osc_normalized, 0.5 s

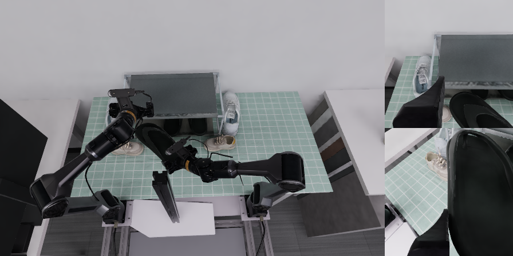R 169 44 189, 50 55 -67, 64 -75 -14, 90. L 306 174 368, 82 1 -58, 1 -100 -1, 99. Camera -187 -15 1040, 50 -3 -87, -4 -100 1

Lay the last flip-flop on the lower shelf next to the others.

[0.259, 0.172, -0.182, -0.063, 0.018, -0.179, 0.00, 0.000, 0.000, 0.000, 0.000, 0.000, 0.000, -1.00]
